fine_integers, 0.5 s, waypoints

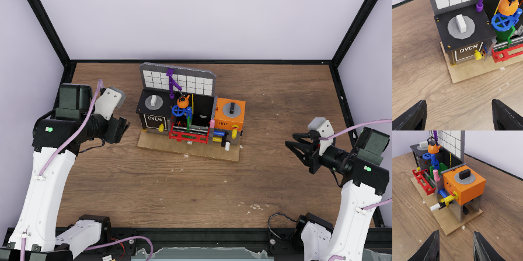R 215 -244 268, 66 66 -37, 71 -71 1, 28. L 270 237 281, 60 -31 -74, -46 -89 0, 58. Camera -178 25 979, 51 -1 -86, 0 -100 1
21514,-24429,26762,-21211,-8903,-14447,2762,26959,23715,28060,27037,-6608,10432,5775

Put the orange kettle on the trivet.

21494,-24478,26787,-21210,-8895,-14379,2818,21961,26717,25660,22561,-8868,12434,5753
